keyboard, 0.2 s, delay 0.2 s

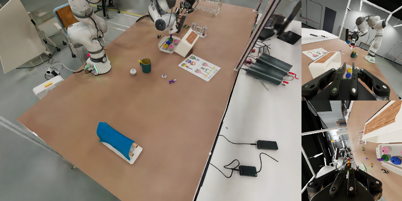R 193 558 1211, 42 26 87, -31 94 -13, 8. L 262 602 1366, -48 23 -85, -85 -38 37, 26. Camera 858, -2 81 59, 100 3 0

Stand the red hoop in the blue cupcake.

R> a2 f5 w2 k5 q2 l2 x8 L> a13 f24 w12 i2 e1 l4 x1
